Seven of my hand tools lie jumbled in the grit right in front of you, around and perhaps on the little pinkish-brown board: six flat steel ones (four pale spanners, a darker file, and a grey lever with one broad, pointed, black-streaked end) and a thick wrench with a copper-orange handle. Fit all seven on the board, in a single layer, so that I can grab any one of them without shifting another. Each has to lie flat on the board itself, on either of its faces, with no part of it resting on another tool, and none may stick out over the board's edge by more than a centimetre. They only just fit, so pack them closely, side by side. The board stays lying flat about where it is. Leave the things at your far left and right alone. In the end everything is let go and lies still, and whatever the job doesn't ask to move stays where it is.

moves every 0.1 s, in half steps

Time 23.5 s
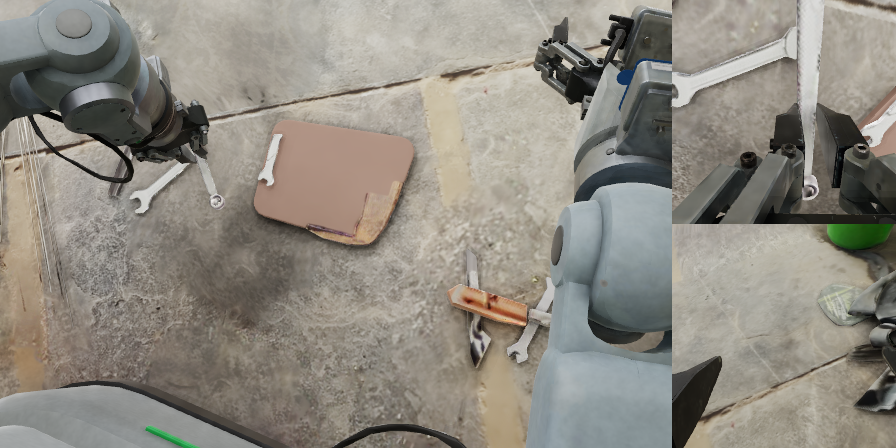C576 R546656328520557580597500476102e516613177 L432700311500600501595500530012e353590283

L601500488499552498490
L596500490500552500490
L597500494501552502490
L584512493501546502490
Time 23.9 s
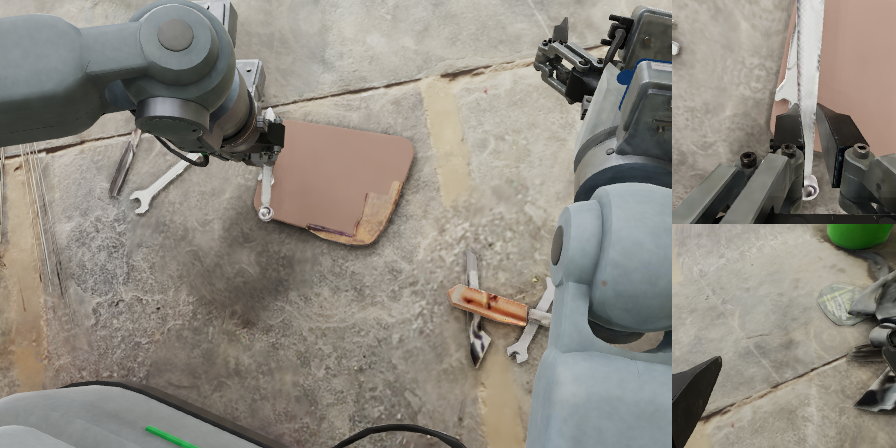C576 R546656328520557580597500476102e516613177 L453700309501600501600499491012e368595289

L569522495501538502490
L542524496501524502490
L528520499500514500490
L508512503501506502490
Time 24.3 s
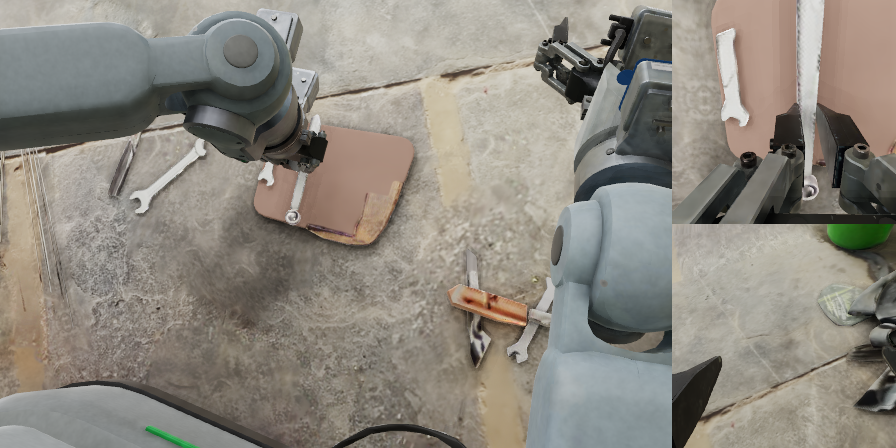C576 R546656328520557580597500476102e516613177 L461704308501600501597499475012e378597292

L501504502
hold
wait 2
L498508501
L500514500
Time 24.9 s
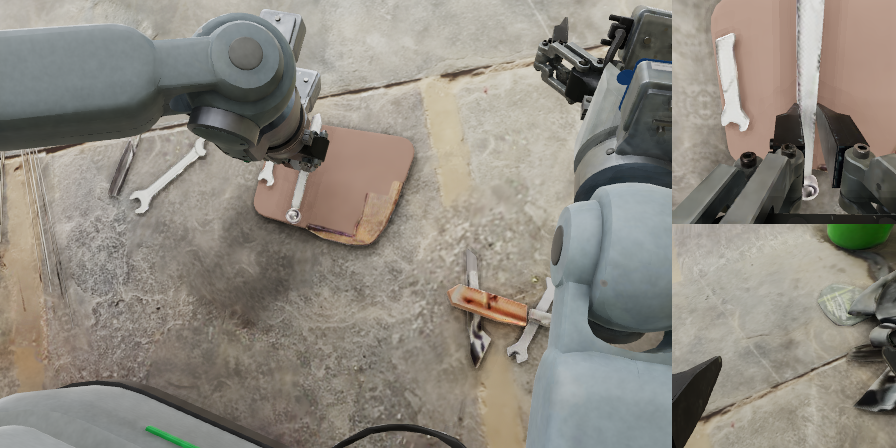C576 R546656328520557580597500476102e516613177 L461705308500600501597500475012e379597292

L501518497
L498518496
L498512496499500498490
L499512498
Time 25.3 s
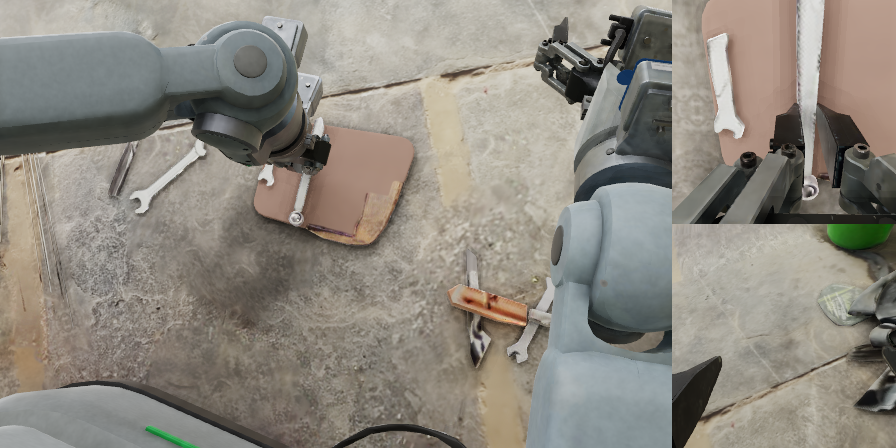C576 R546656328520557580597500476102e516613177 L462708308501600501597499475012e380597291

L497514499e506494508
L497510499e506494508
hold
hold
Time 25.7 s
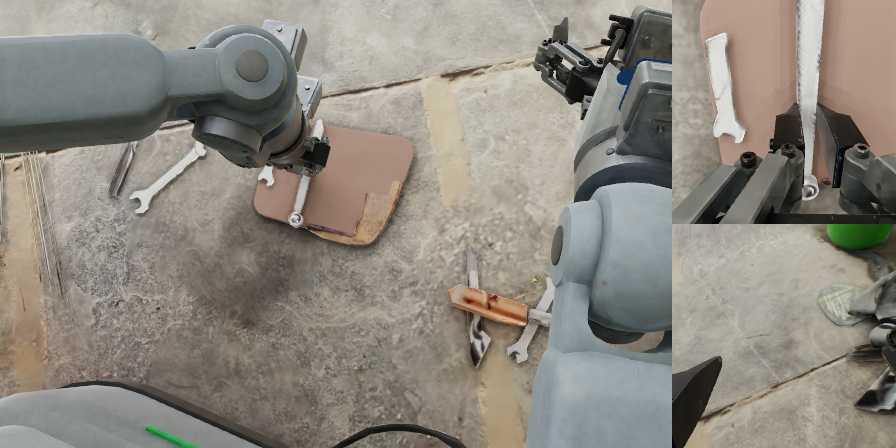C576 R546656328520557580597500476102e516613177 L461710308501600501597499474012e380597292

hold
hold
L502500499498498501514
L502500499498498501507
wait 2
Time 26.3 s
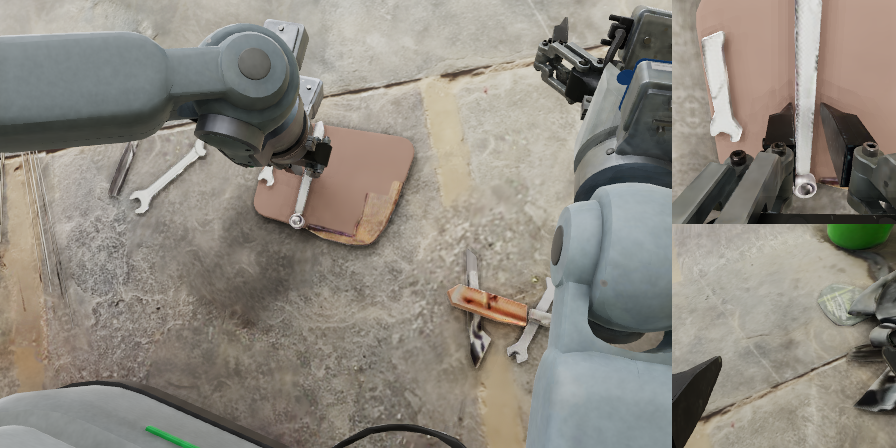C576 R546656328520557580597500476102e516613177 L461710308501600500597499475018e380597292

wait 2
L498494501
L500486500
L500474500
L500466500
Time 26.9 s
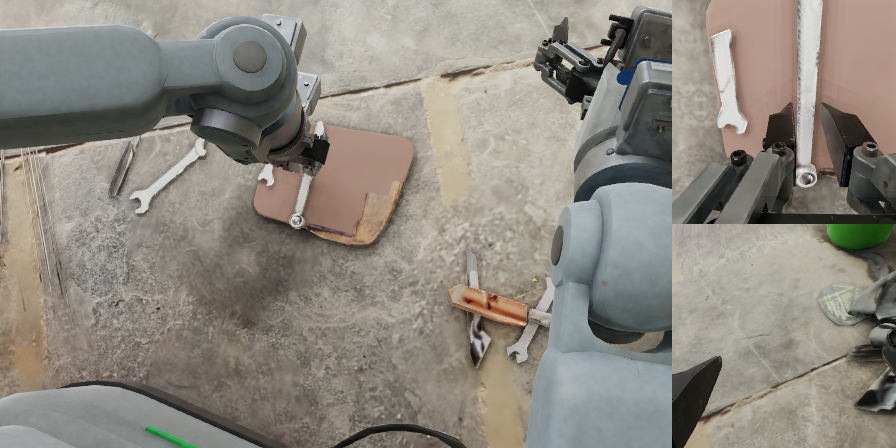C576 R546656328520557580597500476102e516613177 L461706308500600500597500475018e379596293

L486460504
L472458505501502497500
L436474512502504499500
L410490514
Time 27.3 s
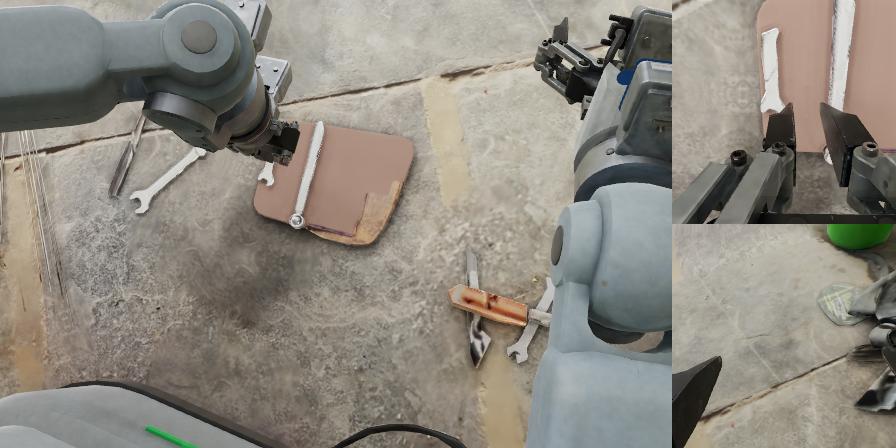C576 R546656328520557580597500476102e516613177 L454700310501600501597499474018e371592294

L390500516500504500500
L384500514500506500500
L382500512498506501500
L383500510498506501500
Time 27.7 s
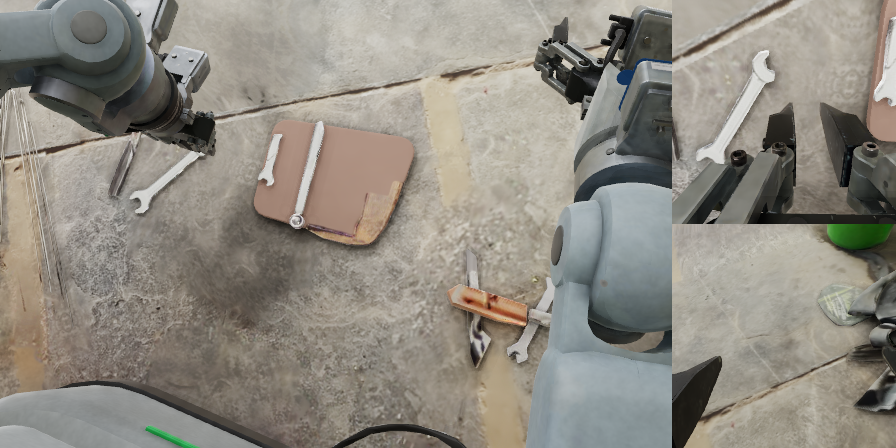C576 R546656328520557580597500476102e516613177 L428700315501600501596499470018e351582291

L382502512500506500500
L381502511498506501500e435436490
L395514509e455448495
L410526514501504502500
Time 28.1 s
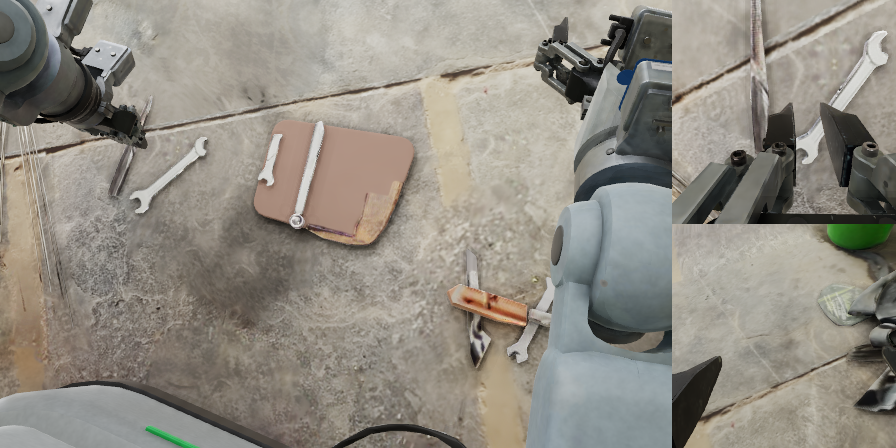C576 R546656328520557580597500476102e516613177 L408701318501600501595499468018e340572289

L437528505
L454524500
L481512497
L490504496e500492506
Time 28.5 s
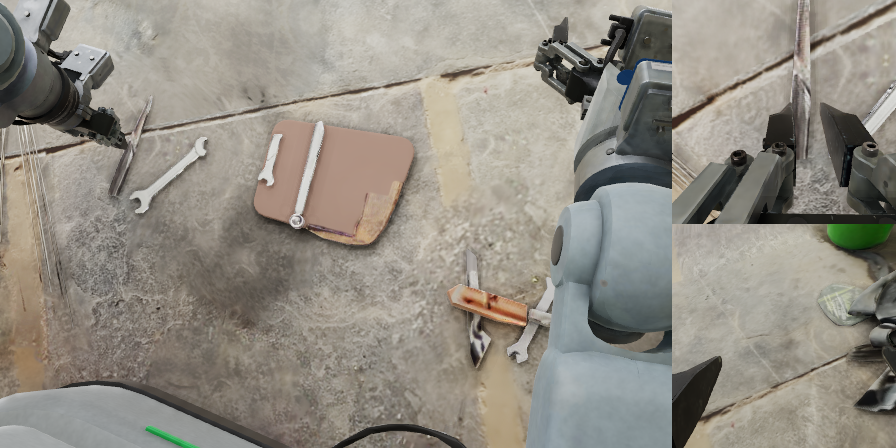C576 R546656328520557580597500476102e516613177 L399705319501600501594500466018e338570288

L496502495e501492508
hold
hold
hold
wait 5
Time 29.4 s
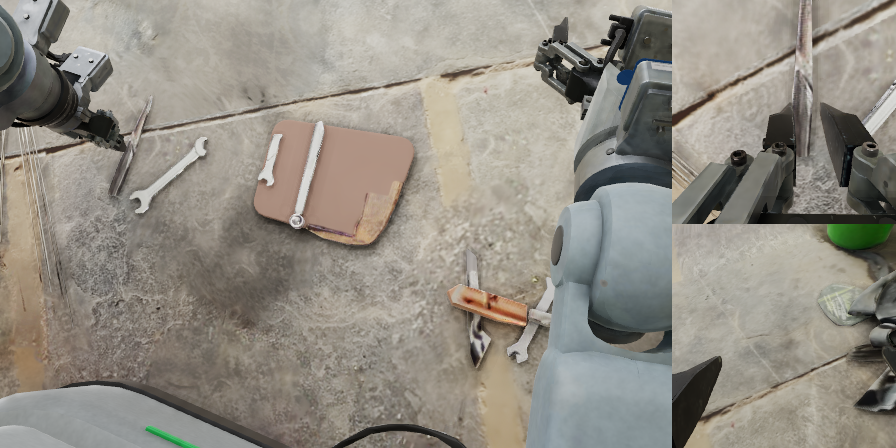C576 R546656328520557580597500476102e516613177 L398705318501600501594500466018e338569289

hold
L500506500500500500514
L501512502500500500514
L501512502500502500510
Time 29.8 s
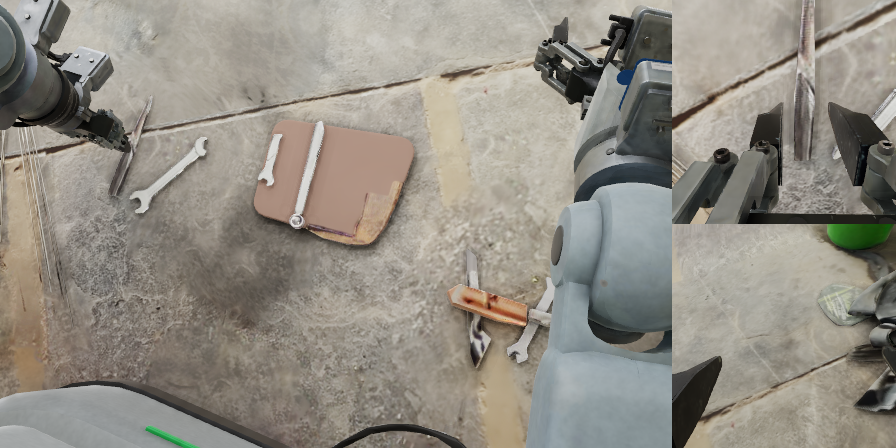C576 R546656328520557580597500476102e516613177 L398706319501600501594499466030e338569289

L502512499
L501514497e513498516
L501514497e514494518
L501512502
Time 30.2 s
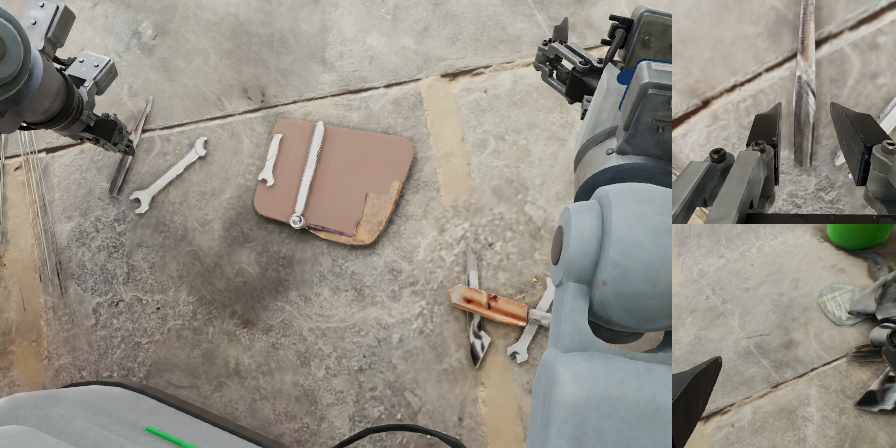C576 R546656328520557580597500476102e516613177 L398708319501600501594499466032e340569291

L501514502
L504510498
L502512499
L502516499e514500514
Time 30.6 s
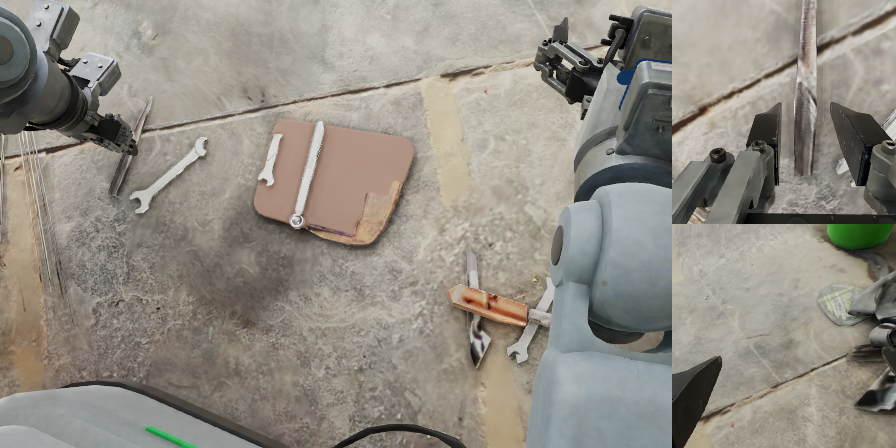C576 R546656328520557580597500476102e516613177 L399711319501600501594499466032e341570292

L501514497e513498516
L498506501
L501504502
L503506501
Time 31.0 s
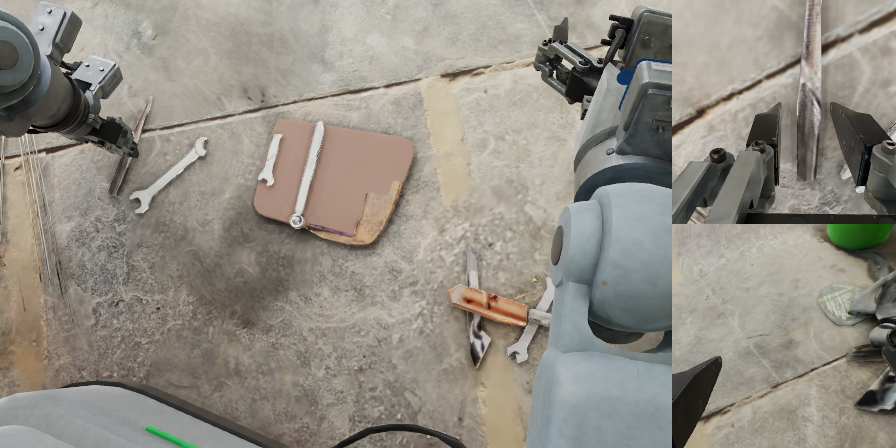C576 R546656328520557580597500476102e516613177 L398712319501600501594499466032e343569293

L504508500
L504506498
L501502497e506496508
L500500500
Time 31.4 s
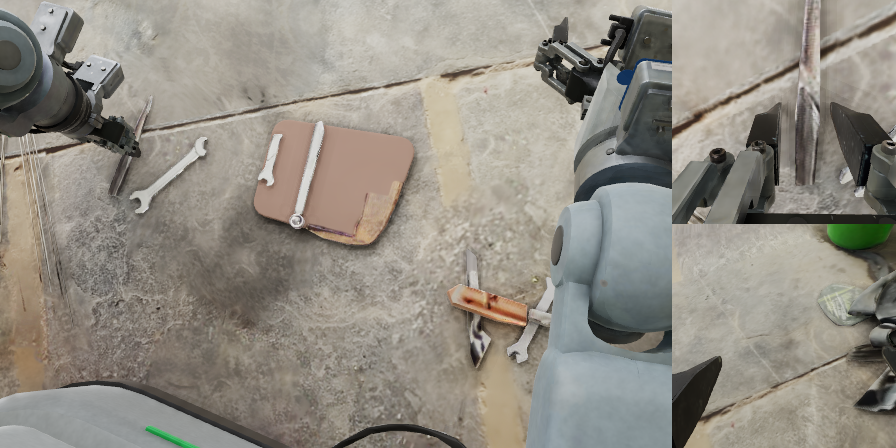C576 R546656328520557580597500476102e516613177 L398713319501600501594499466032e343569294

hold
hold
hold
L502500499500500500468
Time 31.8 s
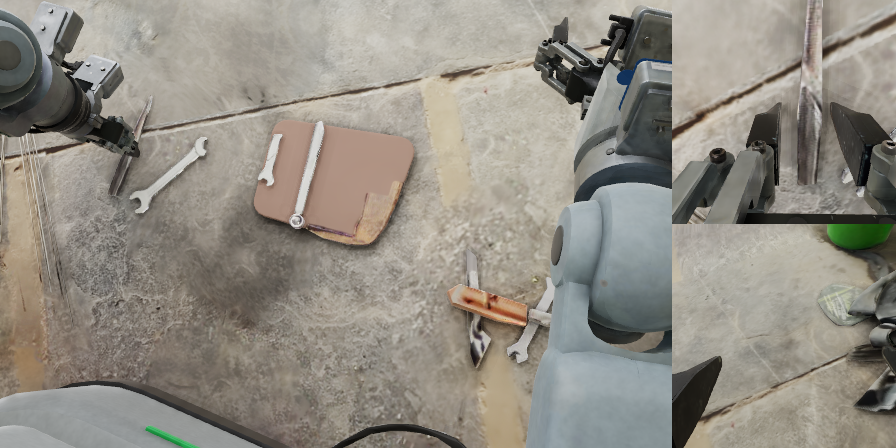C576 R546656328520557580597500476102e516613177 L398713319501600501594500466032e344569295

L502500499500500500468
L502500499500500500480
L502500499500500500486
L502500499500500500486
L502500499500500500486
L502476499
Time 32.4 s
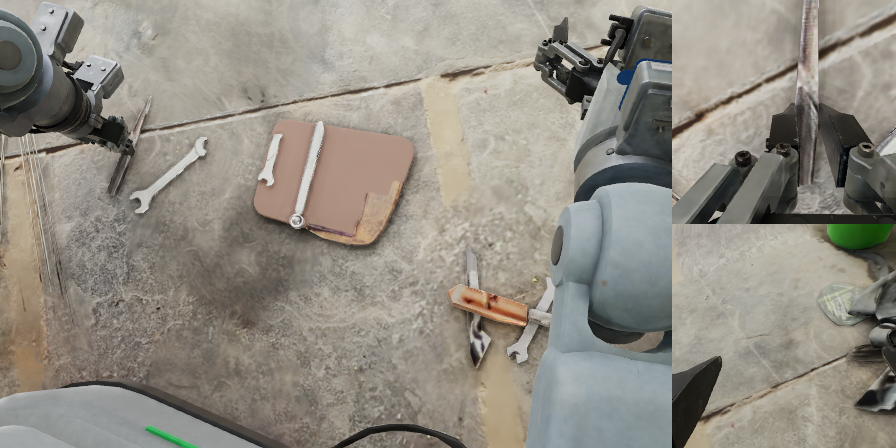C576 R546656328520557580597500476102e516613177 L398712319501600501594500466015e343569295

L502452499
L516444502
L534450499
L572464485501498497490
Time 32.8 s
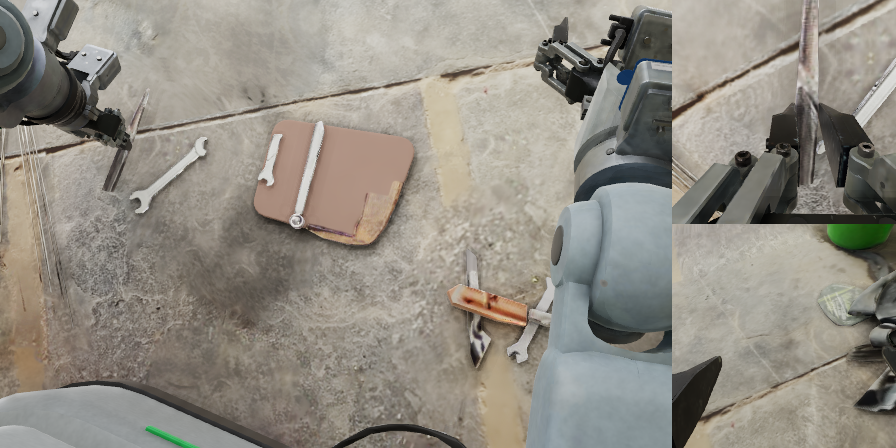C576 R546656328520557580597500476102e516613177 L403703318500600501594500467015e342566295

L594476480501496497490
L619488474499496498490
L623494477
L623496477501496497490
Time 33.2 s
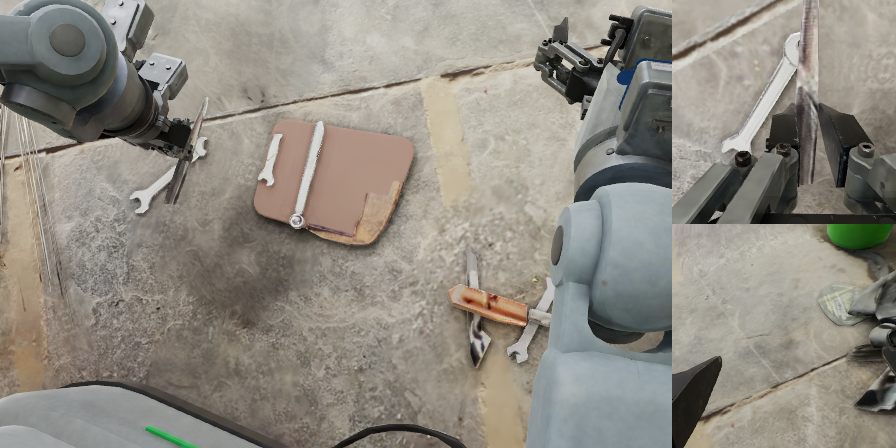C576 R546656328520557580597500476102e516613177 L426701312501600500595500469015e354574299

L614498478
L614500476500496500490
L616500476500494500490
L614500478
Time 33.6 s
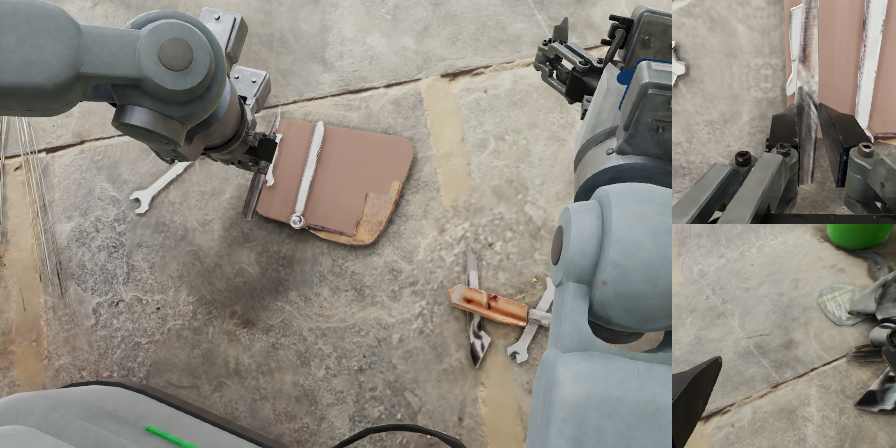C576 R546656328520557580597500476102e516613177 L451700306501600501596499472015e371583302

L613502479501496502490e588552487
L596508482501494502490e581550481
L584516482499494498490
L548520495
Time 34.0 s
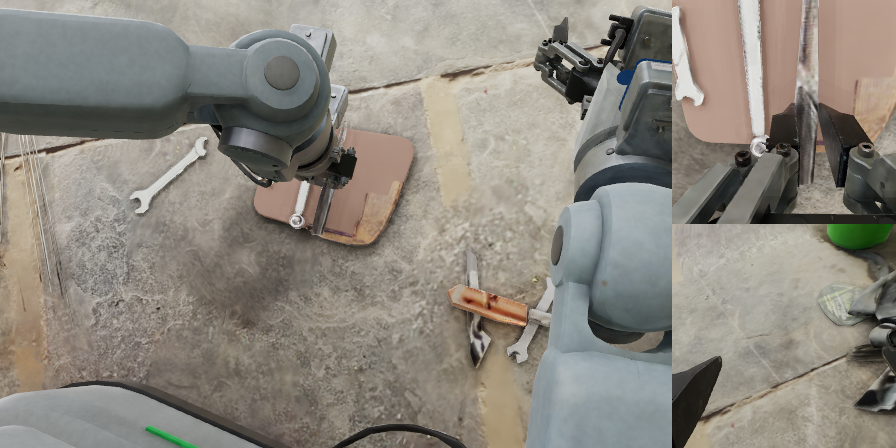C576 R546656328520557580597500476102e516613177 L469702302501600501597499474015e386591300

L530518498
L510512502
L501506502
L497502503
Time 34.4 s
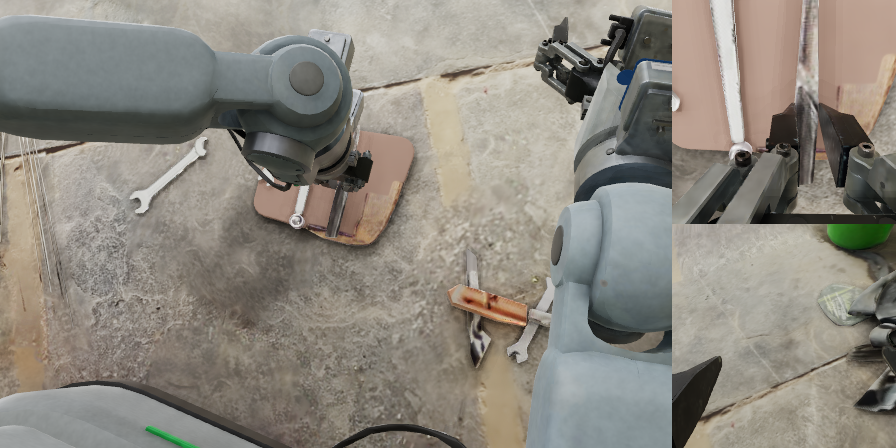C576 R546656328520557580597500476102e516613177 L473704301501600501597499475015e390592299

L497502503
L497502503
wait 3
L499510503
L501516502
L501518497
L502516495
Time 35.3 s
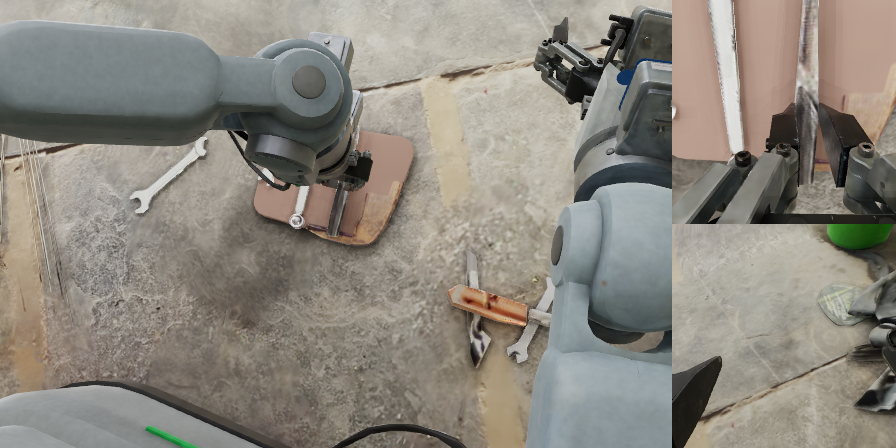C576 R546656328520557580597500476102e516613177 L473707302501600501597499476015e391593298

L500512496
L501512497
L501514497
L500512496
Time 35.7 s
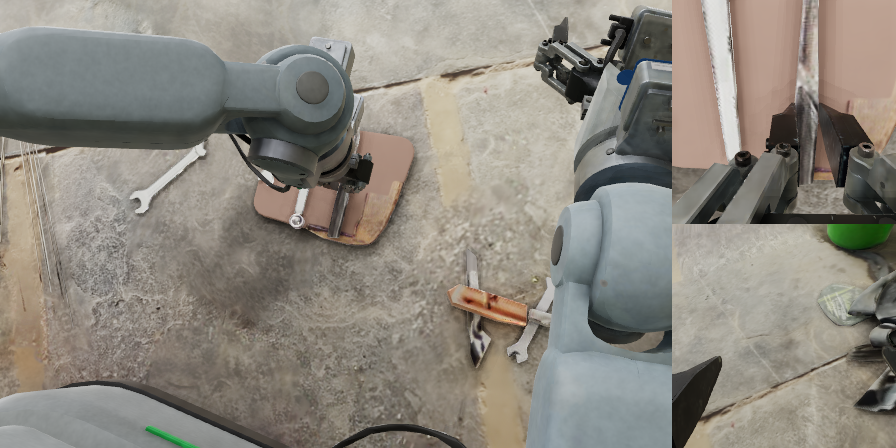C576 R546656328520557580597500476102e516613177 L473709302501600501597499476015e392594298

L500506496
L503500497
L503500497
hold
hold
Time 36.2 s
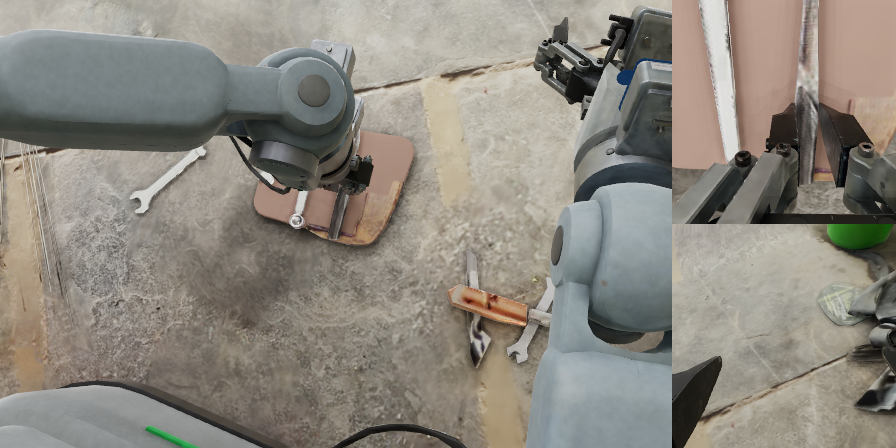C576 R546656328520557580597500476102e516613177 L473710302501600501597500475015e392594298

hold
hold
L500500500500500500514
L500500500500500500506
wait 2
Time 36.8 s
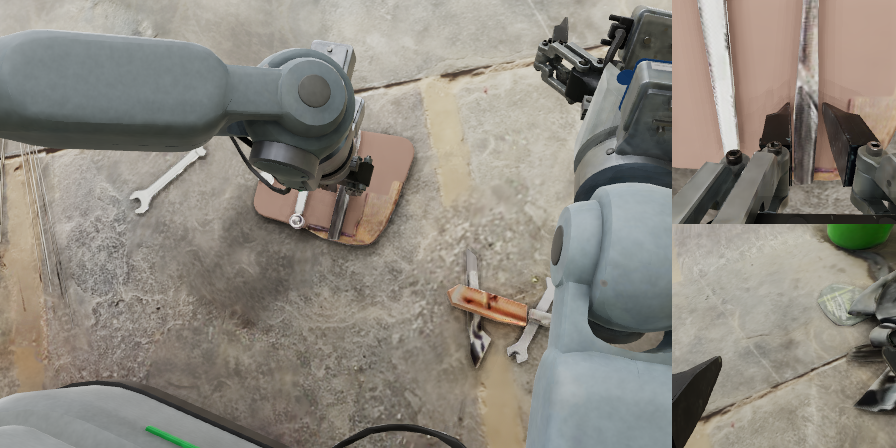C576 R546656328520557580597500476102e516613177 L473710302501600501597499475021e392594298

hold
hold
L500492500
L500486500
L499474503
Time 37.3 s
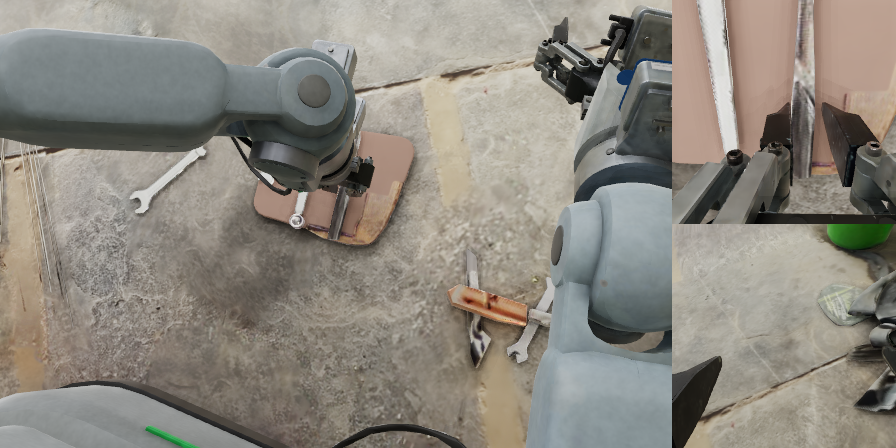C576 R546656328520557580597500476102e516613177 L473708301501600500597500475021e391593298

L498464505
L488458507501502497500
L474456506501508497500
L437474509500518500500
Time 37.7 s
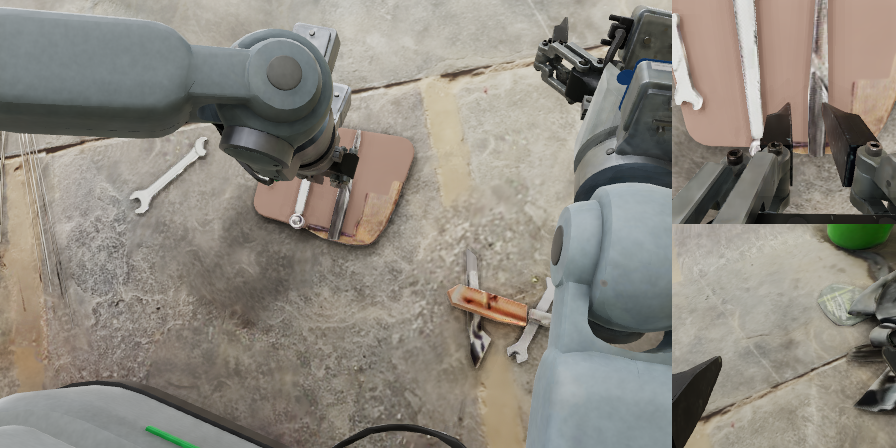C576 R546656328520557580597500476102e516613177 L470701302501600501596499472021e386591300

L414488512500526500500
L389500514501530502500
L391498513500532500500e410460498
L388496512500532500500e414456497
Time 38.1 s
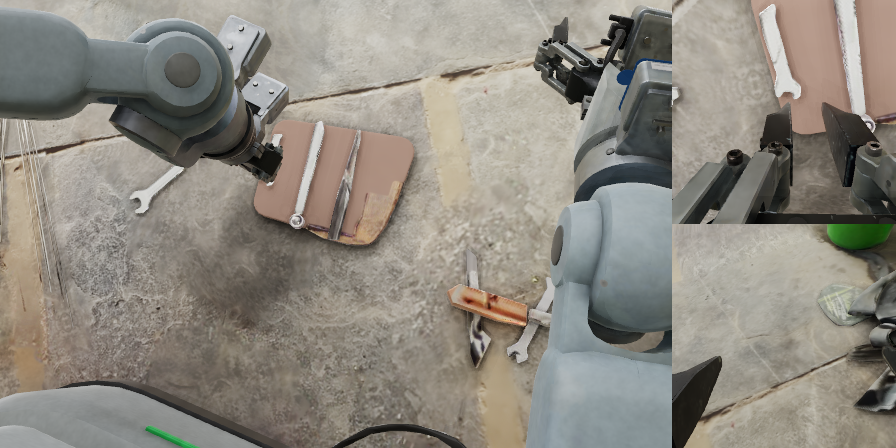C576 R546656328520557580597500476102e516613177 L447700306502600501586499449021e367582301

L388498512498530501500
L388498512499530503500
L390496516501530502500
L404510510500528500500e454444504
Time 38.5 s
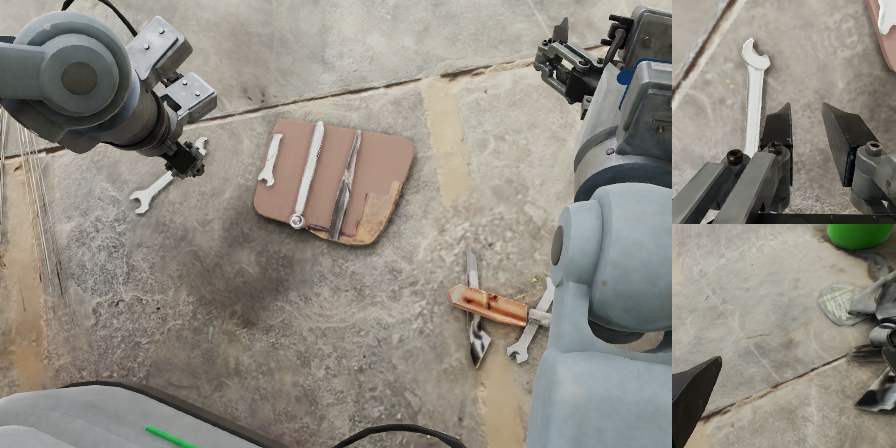C576 R546656328520557580597500476102e516613177 L425701309502600500572499431021e353572300

L414524508500522500500e473452509
L438524508501514502500
L456520510502508504500
L484508504
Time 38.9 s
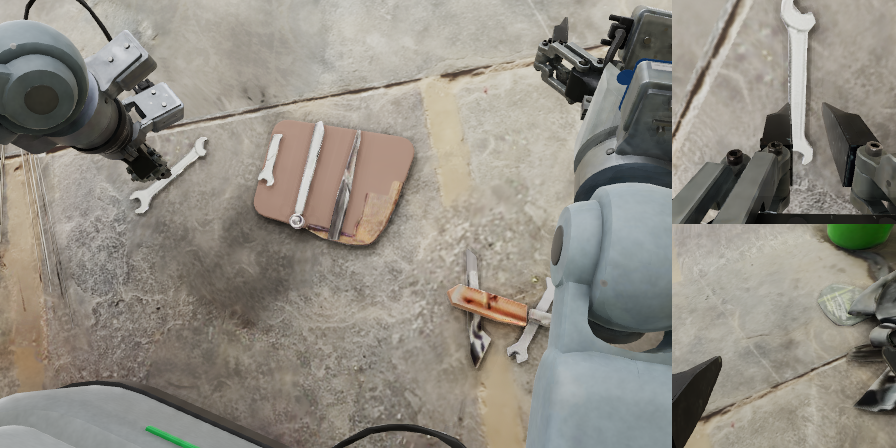C576 R546656328520557580597500476102e516613177 L414705310501600501565500424021e350566301

L493502503e505488511
L497500503e506488510
hold
hold
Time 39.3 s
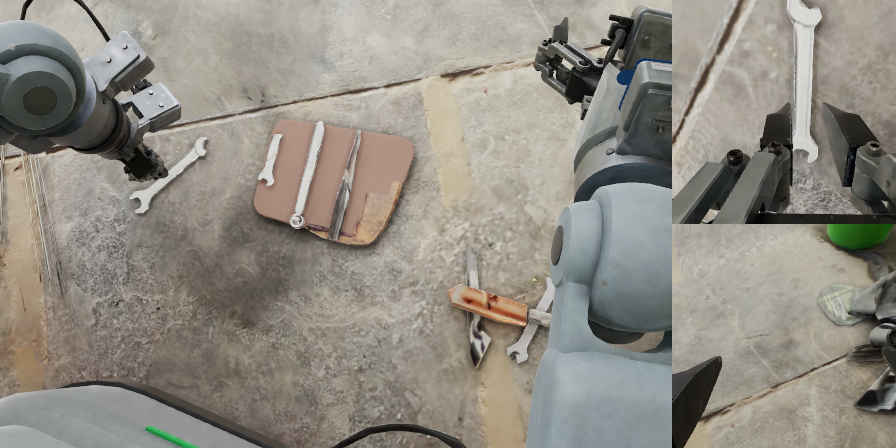C576 R546656328520557580597500476102e516613177 L414705310501600501564500423021e351565303

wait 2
L501506502499498498509
L500512500499498498509
L498510501500500500506
L499510498e524488522
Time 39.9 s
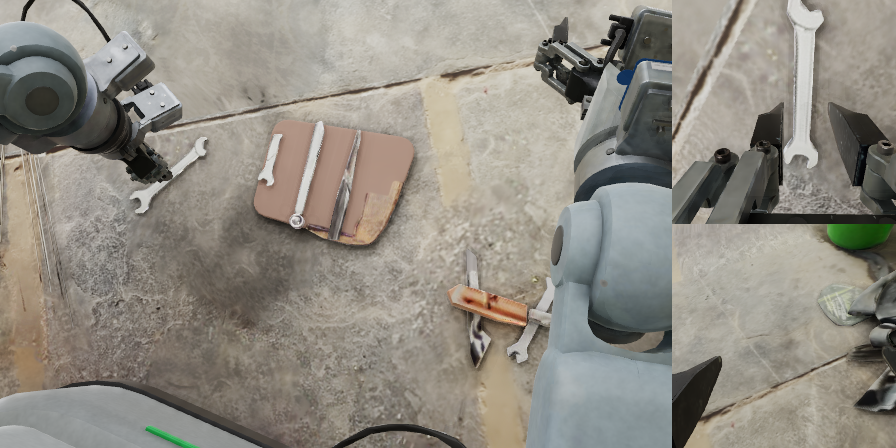C576 R546656328520557580597500476102e516613177 L414707310502600500565499424029e352566303

L499514498e529486527
L494510502
L494512502
L498514501
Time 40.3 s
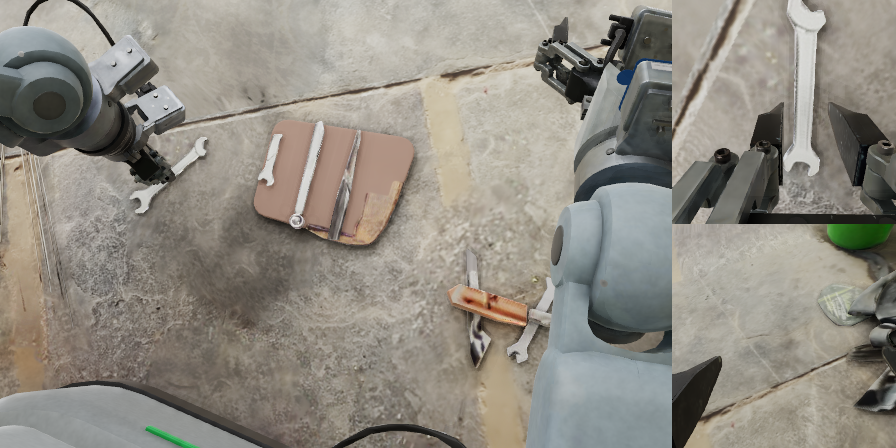C576 R546656328520557580597500476102e516613177 L414709311502600501565499424029e355564306

L499512498e521494515
L497512497e525492518
L497512503
L494510502
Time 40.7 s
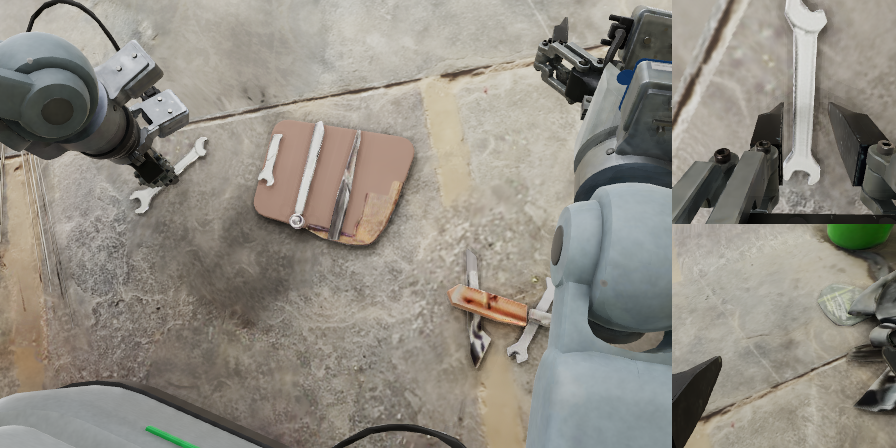C576 R546656328520557580597500476102e516613177 L414711311502600501565499424029e359564308

L497508499
L497506497e517494510
L498506496e519492514
L497504503
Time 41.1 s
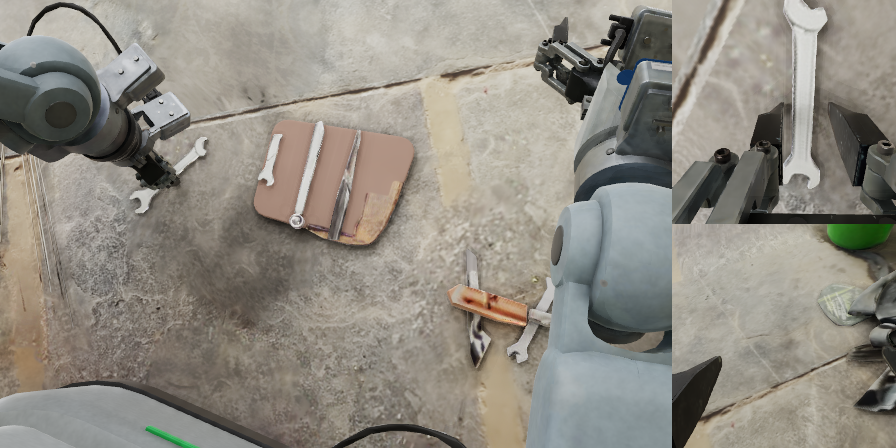C576 R546656328520557580597500476102e516613177 L414712310502600500565499424029e361563309

L496504502
hold
L500500500
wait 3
L498500501500500500471
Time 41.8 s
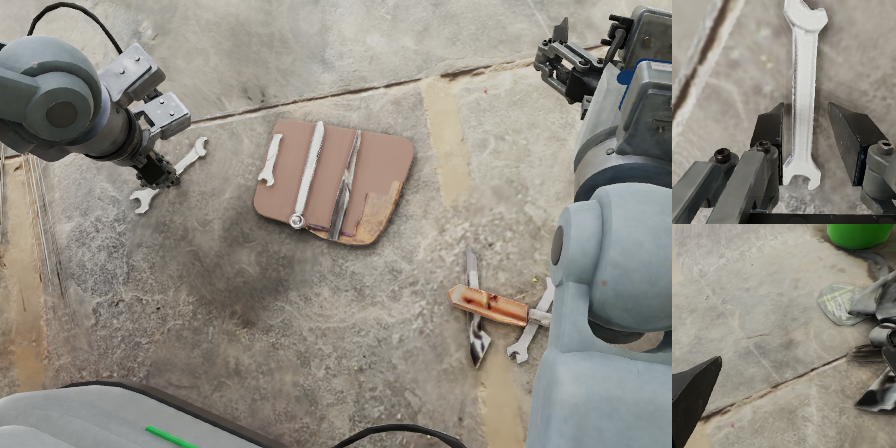C576 R546656328520557580597500476102e516613177 L414713310502600500565499424023e361563310

L500500500500500500471
L500500500500500500483
L500500500500500500485
L500500500500500500485
L500500500500500500485
L500476500
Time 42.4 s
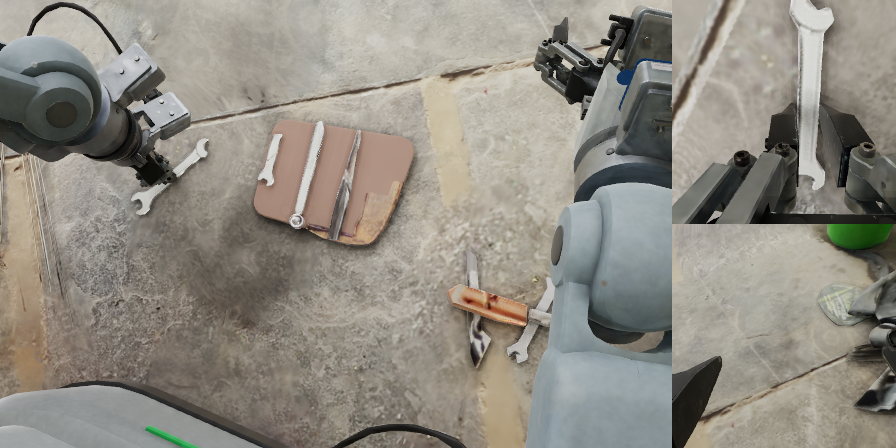C576 R546656328520557580597500476102e516613177 L414712310501600500565499424016e361563310

L500452500
L517446499500492500490
L536452498499486498490
L577464498501472497490
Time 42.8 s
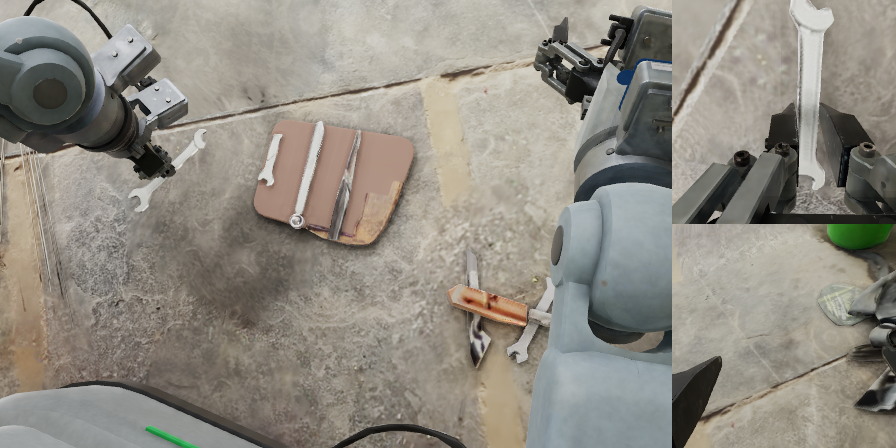C576 R546656328520557580597500476102e516613177 L418703310501600501572500431016e360560310

L602476501502458499490e550524516
L630488496499454498490e571542514
L624496502500452500490
L608506505502456499490
